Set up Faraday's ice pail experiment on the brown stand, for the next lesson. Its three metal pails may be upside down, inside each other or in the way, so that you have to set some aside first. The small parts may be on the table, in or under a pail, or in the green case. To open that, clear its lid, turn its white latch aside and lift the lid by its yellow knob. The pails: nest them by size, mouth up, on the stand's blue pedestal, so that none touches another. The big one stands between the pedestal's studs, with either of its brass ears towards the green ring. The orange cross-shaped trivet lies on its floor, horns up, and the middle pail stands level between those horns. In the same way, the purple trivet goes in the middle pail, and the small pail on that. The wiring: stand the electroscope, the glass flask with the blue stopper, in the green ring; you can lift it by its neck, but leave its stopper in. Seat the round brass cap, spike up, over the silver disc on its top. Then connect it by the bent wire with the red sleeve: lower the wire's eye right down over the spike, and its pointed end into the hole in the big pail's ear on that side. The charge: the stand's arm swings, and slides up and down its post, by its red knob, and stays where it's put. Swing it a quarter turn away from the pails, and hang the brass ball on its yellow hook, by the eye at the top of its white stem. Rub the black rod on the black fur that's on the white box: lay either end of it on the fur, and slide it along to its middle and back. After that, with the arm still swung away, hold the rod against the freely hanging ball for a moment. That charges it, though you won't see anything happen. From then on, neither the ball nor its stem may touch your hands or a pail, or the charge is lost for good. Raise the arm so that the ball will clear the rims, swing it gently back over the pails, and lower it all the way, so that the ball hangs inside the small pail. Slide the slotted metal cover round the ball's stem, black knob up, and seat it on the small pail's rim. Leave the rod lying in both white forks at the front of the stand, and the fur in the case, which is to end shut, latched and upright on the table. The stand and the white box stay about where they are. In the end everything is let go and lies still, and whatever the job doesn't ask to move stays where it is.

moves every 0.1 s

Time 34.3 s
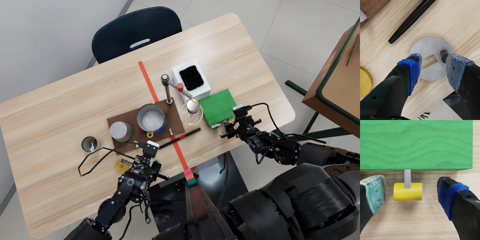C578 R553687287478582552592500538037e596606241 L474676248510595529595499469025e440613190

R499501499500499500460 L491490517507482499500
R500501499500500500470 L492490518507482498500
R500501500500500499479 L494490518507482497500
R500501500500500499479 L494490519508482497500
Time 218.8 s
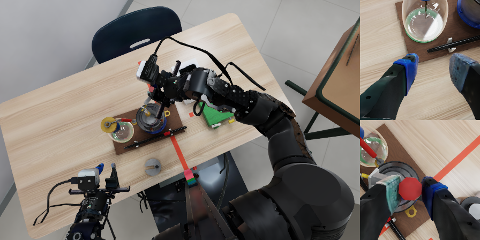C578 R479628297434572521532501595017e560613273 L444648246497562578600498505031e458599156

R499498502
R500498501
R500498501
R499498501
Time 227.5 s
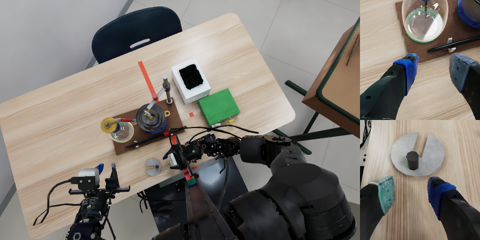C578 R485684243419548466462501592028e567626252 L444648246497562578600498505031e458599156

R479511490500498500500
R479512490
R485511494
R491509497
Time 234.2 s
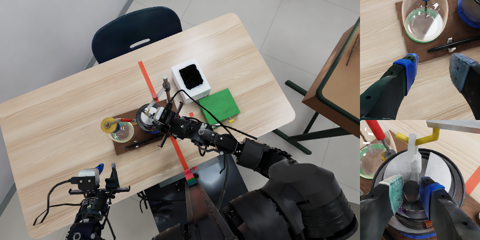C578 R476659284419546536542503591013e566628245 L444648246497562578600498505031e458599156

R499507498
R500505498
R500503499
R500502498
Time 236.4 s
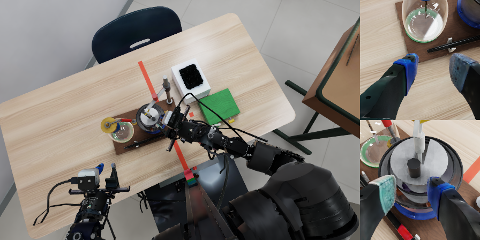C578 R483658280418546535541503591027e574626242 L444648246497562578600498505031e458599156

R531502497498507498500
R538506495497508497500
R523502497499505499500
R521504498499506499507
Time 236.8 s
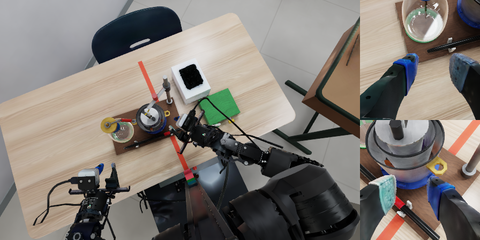C578 R494660279423550540549504587027e581622239 L444648246497562578600498505031e458599156

R529507500498509499507
R537511499497510497500
R524507499498506498500
R523506499499507498500
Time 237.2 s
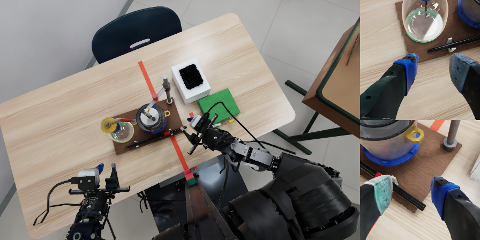C578 R506663279430552549559504580033e588618234 L444648246497562578600498505031e458599156

R530507500499509498500
R536512498497510497500
R523507499498507498500e507492488
R524507499498507498508
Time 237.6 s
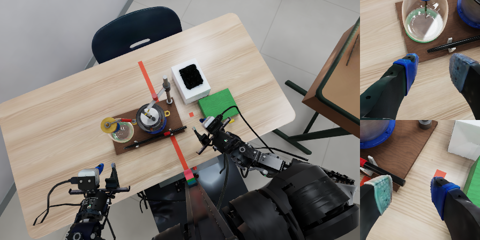C578 R517666279438555556569504572035e592614230 L444648246497562578600498505031e458599156

R531509500498509498508
R536512498497510497500
R525509499498507497500
R525508499499507497500
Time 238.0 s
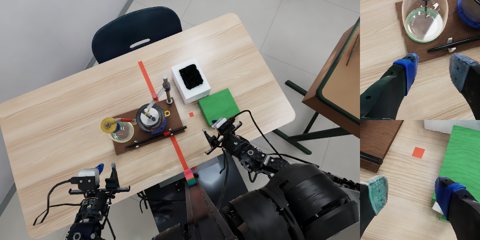C578 R528669279446558561577504564041e595610226 L444648246497562578600498505031e458599156

R531509500499509498500
R538513498497510497500
R525509499498506497500
R525508499498506497500
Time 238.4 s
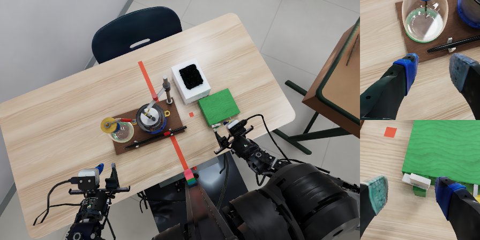C578 R539673278455561565584504555041e596606224 L444648246497562578600498505031e458599156

R529508500498509498500
R531510499498509497500
R525508499499507498500
R515505499499504499500
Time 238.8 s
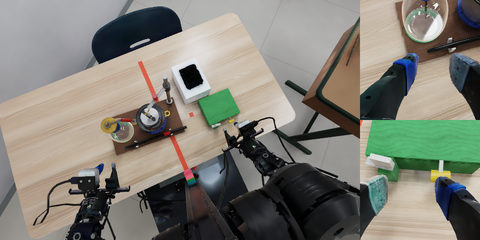C578 R550676278464563568589502546041e597604222 L444648246497562578600498505031e458599156

R511506500499503499500
R510506502499503499500
R510507503499504499500
R508505503499503499500
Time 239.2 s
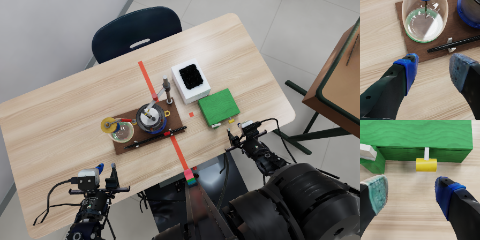C578 R553679278468565569591501542041e597605221 L444648246497562578600498505031e458599156

R507504503
R506503503500502500500
R507503503500503500500
R506503504
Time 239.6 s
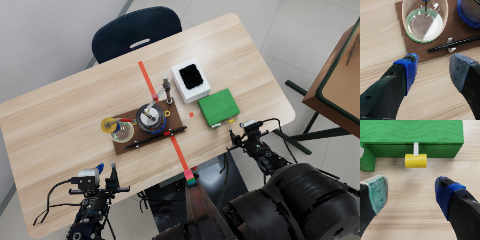C578 R556680279470566569592501540041e597605221 L444648246497562578600498505031e458599156

R504503503500502500500
R502501502
hold
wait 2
R495507512
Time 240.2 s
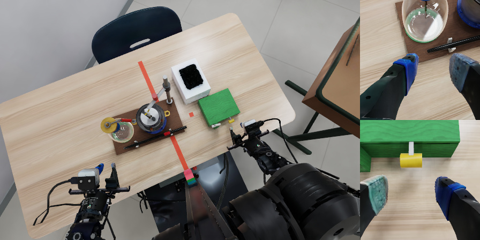C578 R557681281471566570592501538041e596606222 L444648246497562578600498505031e458599156

R489515522
R489515522
R492514515
R497508507
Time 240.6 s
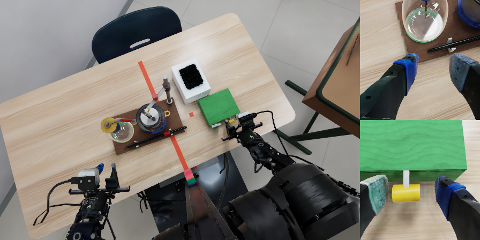C578 R553686288471565570593501537041e592613225 L444648246497562578600498505031e458599156

R498503501
R500502498499499499460
R500502498499499499460
R500501498500499499474
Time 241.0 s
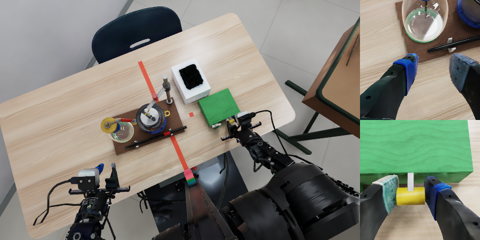C578 R553686288470565570592501538022e591613225 L444648246497562578600498505031e458599156

R500501499500499499478
R500501499500499499478
R500501499500499500478
R500487499
R500473500
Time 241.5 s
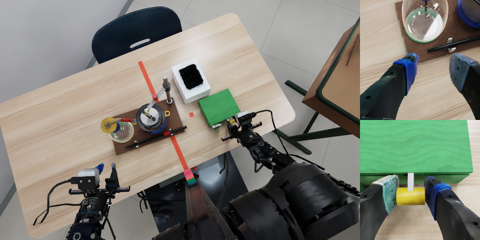C578 R553684288470566569592501539022e593612226 L444648246497562578600498505031e458599156

R497466504
R496466508
R494467512
R493467515
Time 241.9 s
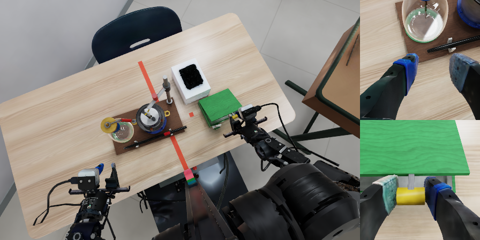C578 R552673290470567568592501539022e598605227 L444648246497562578600498505031e458599156

R491467518
R490468521
R489471524
R488471528
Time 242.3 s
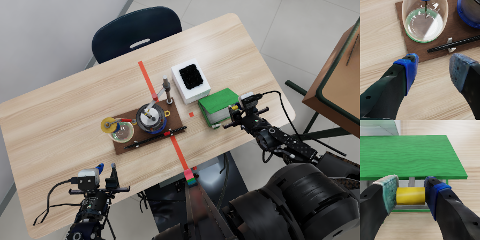C578 R549662298471568568592501539022e599603232 L444648246497562578600498505031e458599156

R487474530
R487477530
R487483529
R488487527e490514515
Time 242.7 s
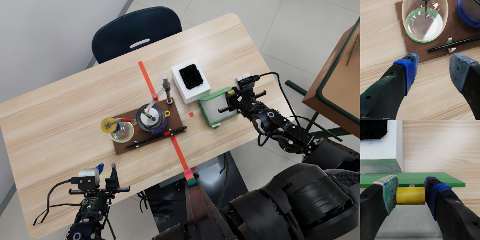C578 R544654309470566569592501539022e598605239 L444648246497562578600498505031e458599156

R492491519e491512510
R494495516
R494496515
R494497514
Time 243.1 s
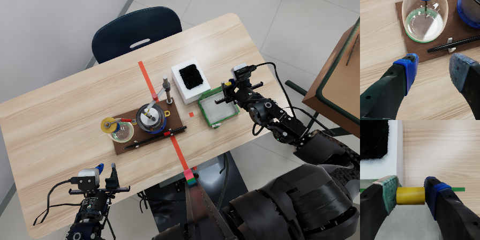C578 R541652315469565569592501539022e595608242 L444648246497562578600498505031e458599156

R496498510
R497499508
R497499507
R497499507
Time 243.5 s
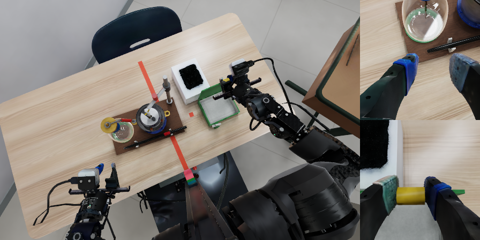C578 R540652318469565569592501539022e593610245 L444648246497562578600498505031e458599156

R497500508
R497500508
R498500505
hold
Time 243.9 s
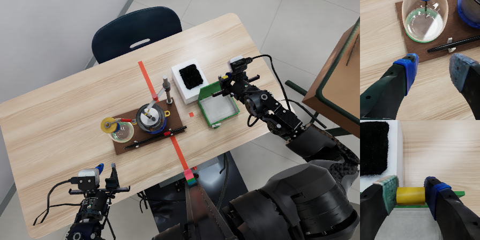C578 R539652320469565570592501539022e591611247 L444648246497562578600498505031e458599156

hold
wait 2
R500500500499501500518
R500500500499501500518
R500500500500500500514
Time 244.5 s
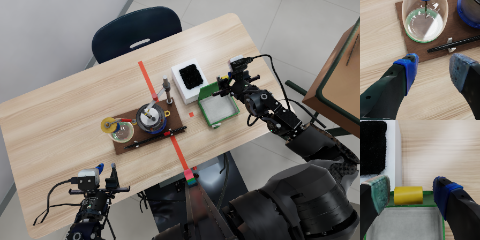C578 R539652321470566569592501538037e591611247 L444648246497562578600498505031e458599156

hold
hold
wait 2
R494484503496500498521
R490469506491500496521
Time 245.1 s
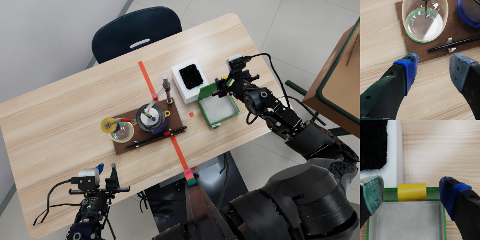C578 R538650320472571565592501538053e590611250 L444648246497562578600498505031e458599156

R478471516490500496540
R472485522489500495534
R477497515491500497520
R479501516493501497500
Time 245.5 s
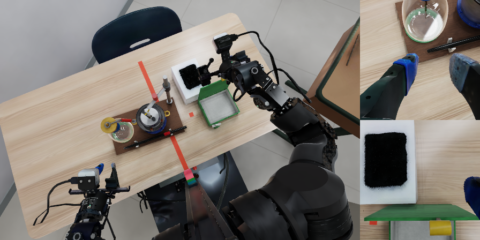C578 R528644327476581554592501538092e580612263 L444648246497562578600498505031e458599156

R476510515489500495500
R476509512490499497500
R482515509493500497500
R483524506492500496500
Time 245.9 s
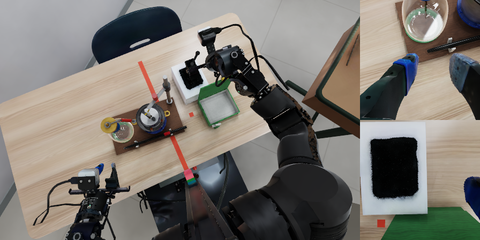C578 R520650331480588543592501539092e568612271 L444648246497562578600498505031e458599156

R485520501493499497500
R491517500496500498500
R494517500497500498500
R492518498496499498500
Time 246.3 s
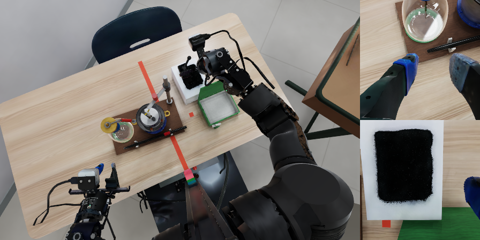C578 R515658330483592536592502540092e561613272 L444648246497562578600498505031e458599156

R494514499
R496511501
R498510500499500500500
R498508499
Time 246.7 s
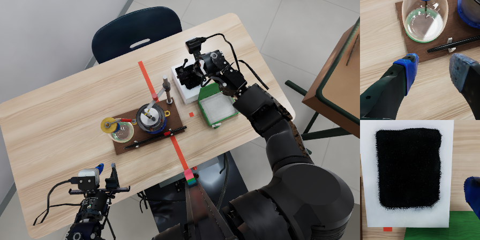C578 R514662330483592534592502540092e559614272 L444648246497562578600498505031e458599156

R498507500
R497507499
R497508499499499499500
R498508499
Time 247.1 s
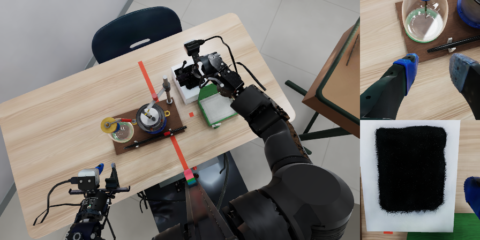C578 R513665330483593533591502541092e557615272 L444648246497562578600498505031e458599156

R499504499
hold
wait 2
R498510502
R495520503
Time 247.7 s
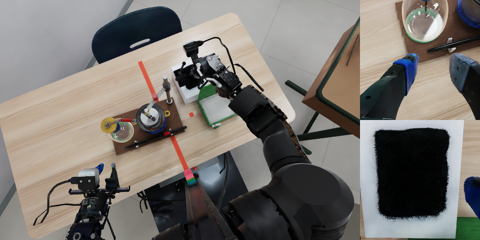C578 R512668330483593534591501541092e556615272 L444648246497562578600498505031e458599156

R497520500
R500514499
R501509500
R500509499
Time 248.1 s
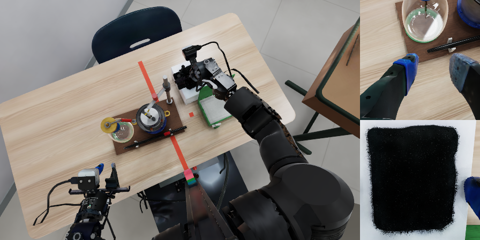C578 R511673330484593534591501541092e553616272 L444648246497562578600498505031e458599156

R499506499
R499503500
R499501500500500500494
R499501499500500500494
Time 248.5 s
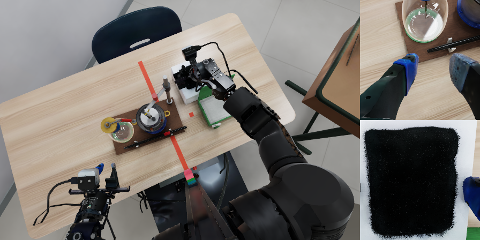C578 R511674331484593534591501541088e552616272 L444648246497562578600498505031e458599156

R499501498500500500488
R499501498500500501488
R500502498499500500488
R500502498499500500488
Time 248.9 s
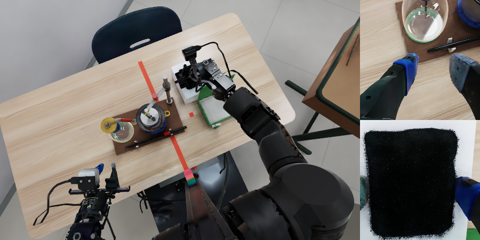C578 R511674331484592535591501541074e552616271 L444648246497562578600498505031e458599156

R500501499499500500488
R500500499499500500488
R500500499500500500488
R500500499500500500488
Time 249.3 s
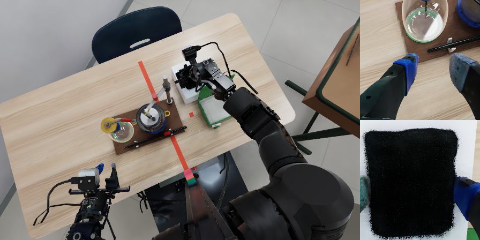C578 R511674331484592535591501541071e552616271 L444648246497562578600498505031e458599156

R501501499500500500494
R501501499500500500494
R501496500500500500494
R500492500500500500504
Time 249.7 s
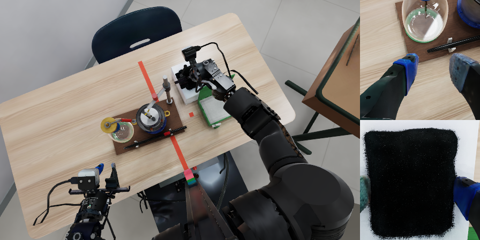C578 R511673330484593534591501541071e553616271 L444648246497562578600498505031e458599156

R499481501
R500471503
R500478505
R499488506
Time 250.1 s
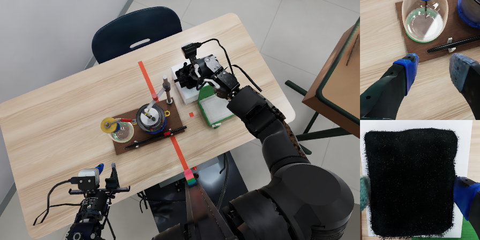C578 R511668329484593532591501542071e555615272 L444648246497562578600498505031e458599156

R500495505
R501495505
R500496505
R501496505
R500496504
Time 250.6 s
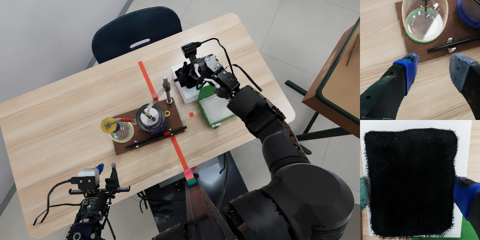C578 R511667329484593533591501542071e555615272 L444648246497562578600498505031e458599156

R500498503
R500498502
hold
hold
